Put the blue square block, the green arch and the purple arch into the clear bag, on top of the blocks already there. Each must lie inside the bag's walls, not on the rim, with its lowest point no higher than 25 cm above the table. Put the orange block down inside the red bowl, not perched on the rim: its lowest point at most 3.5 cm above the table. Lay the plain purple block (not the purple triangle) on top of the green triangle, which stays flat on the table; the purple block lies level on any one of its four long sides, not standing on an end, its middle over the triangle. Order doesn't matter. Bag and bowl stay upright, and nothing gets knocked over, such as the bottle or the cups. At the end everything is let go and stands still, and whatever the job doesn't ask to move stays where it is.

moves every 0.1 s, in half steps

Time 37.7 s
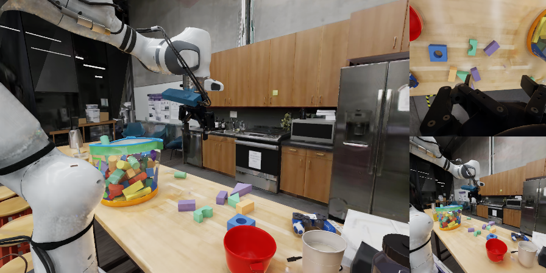C509 R490531429494596527425478562088e409459327

R503526505496502499472
R503552509490506499472
R506580514488508498473
R511596520486508498490
R515602519485508495500
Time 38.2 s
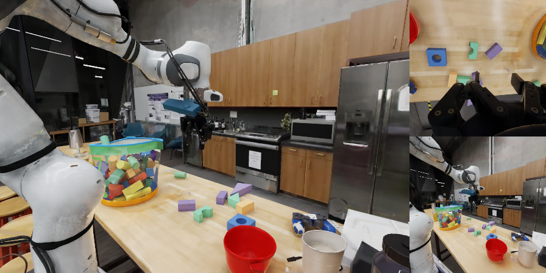C509 R490542431493597523426480564060e412458331

R516602517485508495500
R516600515485510493500
R516598515485510493500
R514568509489508495500
R514568509489506495500
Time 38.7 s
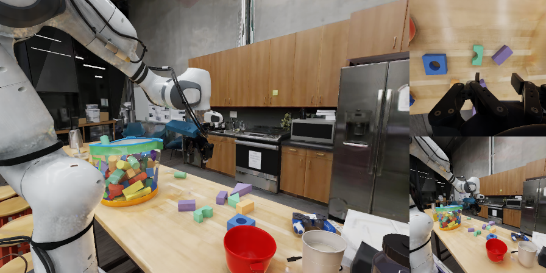C509 R491559434495598517428485568060e417456341

R514572509487506494500
R514584509487508494500
R510568507489506495500
R512574508489506495500
R512578508489508495500
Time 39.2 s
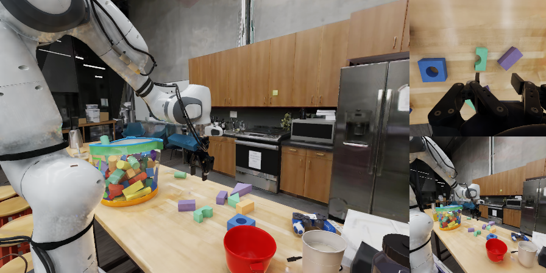C509 R492573436496599511430489571060e423455349

R512588508487508494500
R511568505489506495500
R509570505489506495500
R509566505489506495500
R510562503491506495500
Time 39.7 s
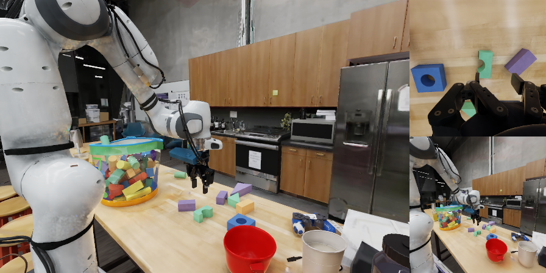C509 R492586436497600506432494574060e429456358

R509558505491506495500
R510548503493504496500
R509538505493504496500
R509530505495502494500
R509524505495502494500
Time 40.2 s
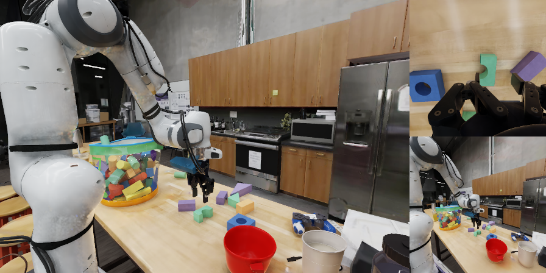C509 R492595436498600502434497575060e433458365

R508520507495502494500
R508520507495504494500
R508520507497504497500
R508520507
R508514507
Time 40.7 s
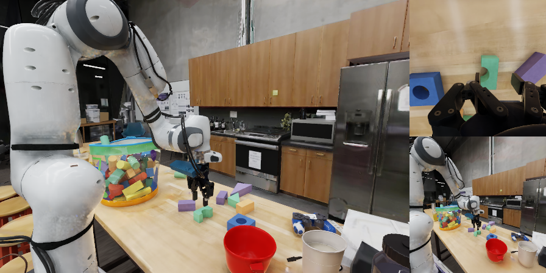C509 R492599436498600501434498575060e434458367

R510508507
R510504509
R510500509
R510500509
R508500509
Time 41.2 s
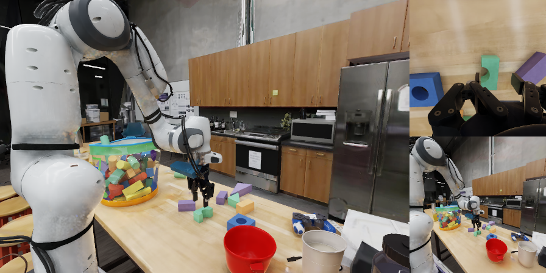C509 R492599436498600501435498576060e435459368

R508500507
R505502504
R503502503
hold
hold
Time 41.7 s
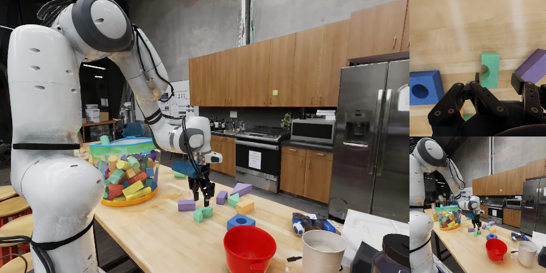C509 R493600437499600500435499576060e436459369

hold
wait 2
R504512501501500498500
R509524505501500496500
R507534504
R504542501
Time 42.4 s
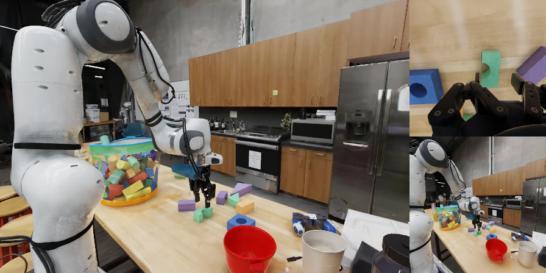C509 R494602438501600501435500576060e437460371

R501540498
R499536497
R495534494
R492534493497500503500
R492526493
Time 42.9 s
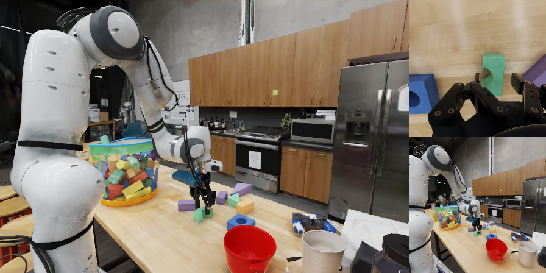C509 R494609437501600500435501576060e440462375

R495516494
R498506499
hold
R500498500502502501460
R500496500502502501460
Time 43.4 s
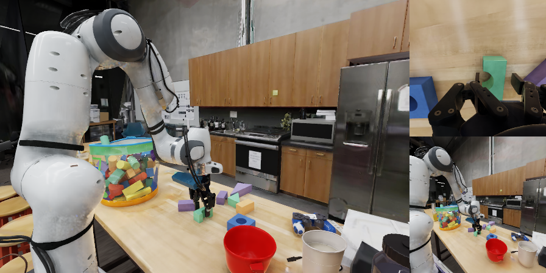C509 R494610437500600499435501576051e441462376

R498498499502502501460
R498498499502502501460
R498498499502500501474
R498498499502500501478
R497498497502500501479
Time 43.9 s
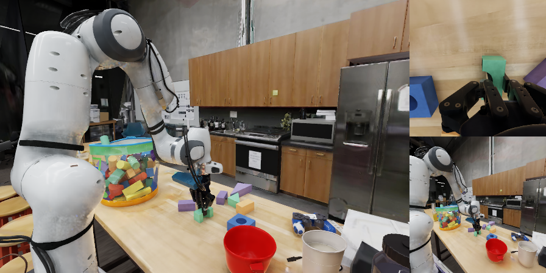C509 R494610437501600500435501576021e440462376

R497498497502500501479
R497486497
R497474497
R494438498
R492402498
R478364504499486502490
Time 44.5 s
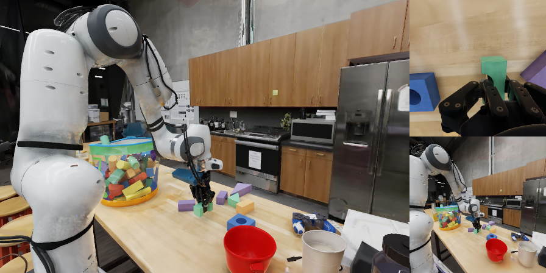C509 R494605438501600500435500576022e438461372

R465340510499474502490
R445336521498462499477
R431342527498456499478
R417358533498454499476
R411370537496452499477
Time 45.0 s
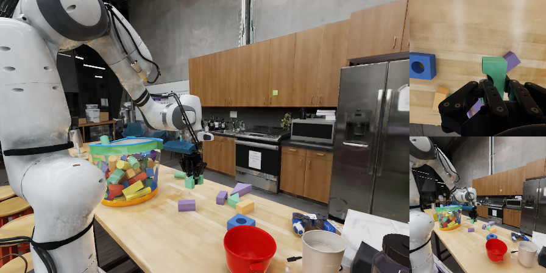C509 R484578444499600502421498561022e426456357

R407382542497452497478
R404390546497454497479
R401394549496454499479
R401394549496454499479
R402392551498454499490
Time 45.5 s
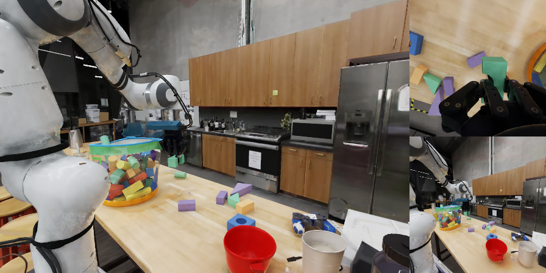C509 R465559455500600501407500537021e419455350

R402392551497454501490
R400392553497454501490
R398392552497456501490
R395396555497456501490
R392402557497456503490
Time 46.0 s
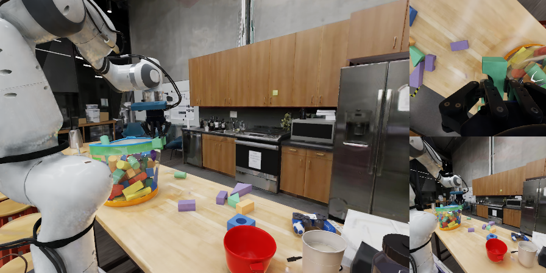C509 R445540466501600502401501511021e417455350

R401420555497460503490
R412438554495464503490
R422454555495468503490
R449472543494476505490
R448480545492476504490
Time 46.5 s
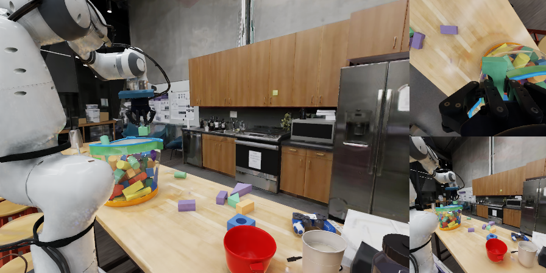C509 R429529474501600503400502492020e417455353

R441482547492474504490
R427480553493472502490
R441484542495478503490
R438490544495478503490
R438498546496476501490
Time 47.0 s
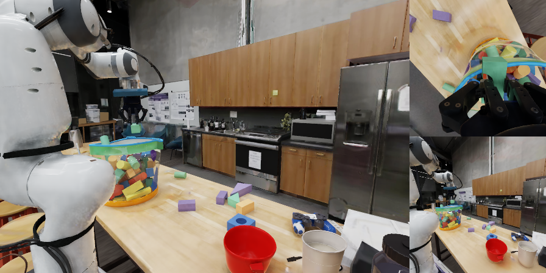C509 R417528481500600503402501479020e417456360

R430502551494472500490
R445502542494478500490
R444508545494476498490
R450512545494476498490
R451514543495476496490
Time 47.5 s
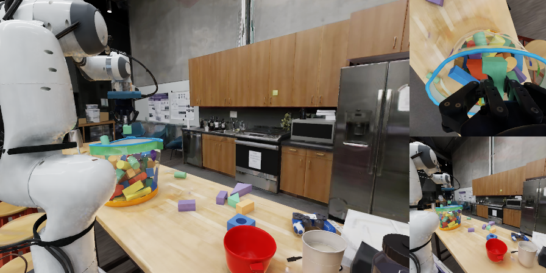C509 R404530488497600502406498466020e417457367

R457512543495478494490
R475508534498482493490
R486510531498482493490
R494512527498482493490
R496512526499482491490
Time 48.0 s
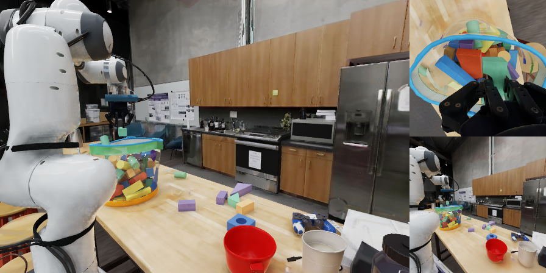C509 R397532491496600500410497458020e417459373

R497512524500484492490
R497512524500486492490
R497510524500486492490
R499510525500486492490
R499510525500486492490
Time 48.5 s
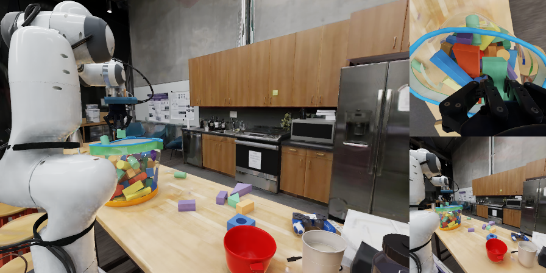C509 R394535493497600499412497452020e417459375

R503508524502488492490
R506504521502490492490
R509500518500492492490
R510498516500494492490
R510498516500494492490
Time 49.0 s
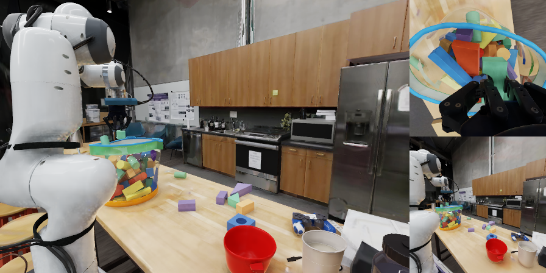C509 R394536494497600500413497450020e417460376

R510498516500494492490
R507500513500496494490
R504500508
R503500503
R505498497
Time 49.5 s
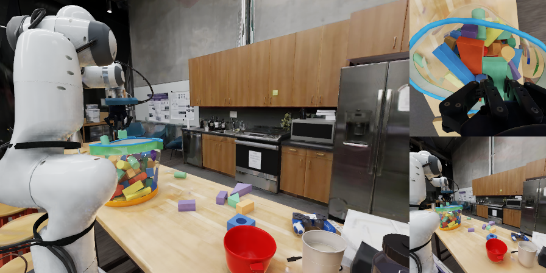C509 R395536496500600500414500448020e417460378

R503498497
R504498495
R501498496
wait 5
R492526506499500504490
R483554516496500507490
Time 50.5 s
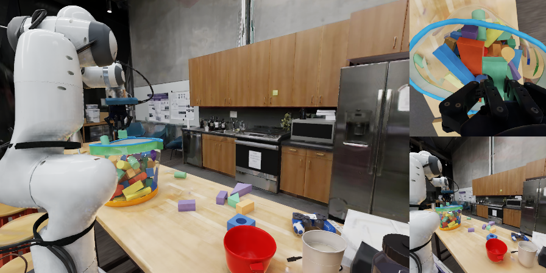C509 R395536496500600499414500448020e417461379

R476574522495500511490
R474596523494500513490
R476600522496500513490
R479592514495500515490
R481576509498500514490
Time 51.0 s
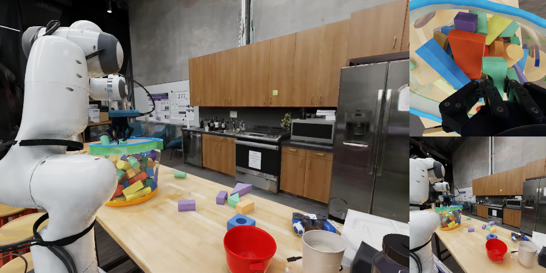C509 R393552499497600495415495447020e418464386

R482552505500502515490
R483540501500502513490
R484534497501502511490
R484532497501502511490
R484532497503502511490
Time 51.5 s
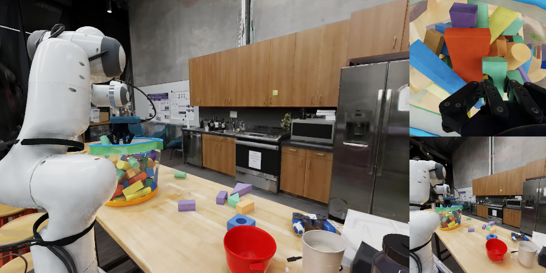C509 R392558499496600494415493447020e418465389

R484530497503502511490
R484530497501502511490
R484530497501502511490
R484528497501502511490
R484526497501502511490
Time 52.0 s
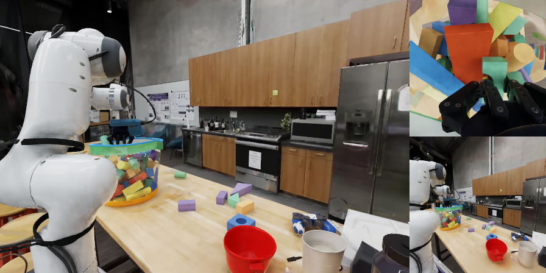C509 R392561499496600494415493447020e419465389

R486522498501502511490
R486518498501502511490
R486516498501502511490
R486516498501502509490
R486516498501502509490
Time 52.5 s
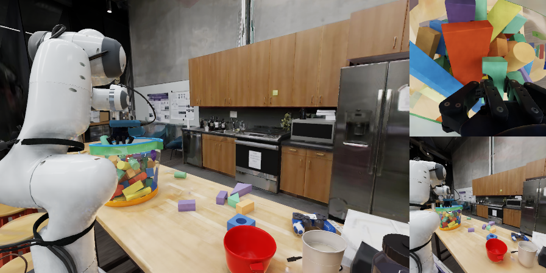C509 R391562499494600495415492447020e419465389

R490514497500502508490
R497508497
R501504498
R503502499
hold
